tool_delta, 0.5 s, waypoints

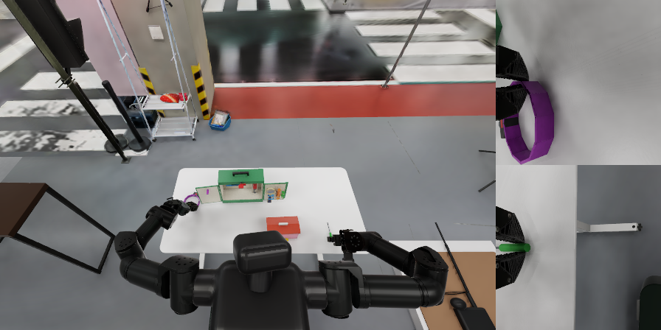R 449 1249 434, 0 93 36, -100 0 0, 11. L -353 1245 652, 41 77 49, -77 0 64, 4. Camera 1263, -2 79 62, 100 2 0

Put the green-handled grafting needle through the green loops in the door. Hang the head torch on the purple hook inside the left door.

R471515456493505516489 L475508448500490475496
